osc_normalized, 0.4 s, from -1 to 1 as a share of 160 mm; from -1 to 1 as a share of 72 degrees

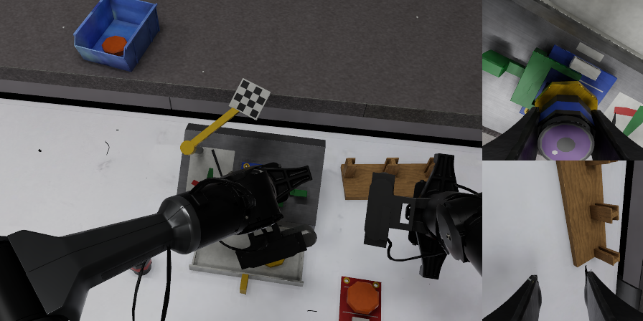R 429 -232 112, 57 1 -82, 82 2 57, 31. L 431 4 105, 58 2 -81, -36 90 -24, 34. Camera 18 -46 758, 57 10 -81, 18 -98 0

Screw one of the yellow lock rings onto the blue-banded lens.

[0.000, 0.000, 0.000, 0.000, 0.000, 0.000, 0.41, 0.011, 0.000, 0.001, -0.020, 0.003, 0.013, 1.00]
